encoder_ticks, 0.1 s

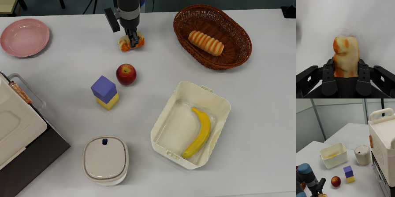R joints -193 -84 135 -141 -90 52, 412 44 42, -1 0 -100, -91 -42 0, 39. Camera 1063 111 862, -43 1 -90, -2 100 2
-146,1096,3582,444,1024,2641,39

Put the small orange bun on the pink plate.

-146,1087,3578,457,1024,2641,0
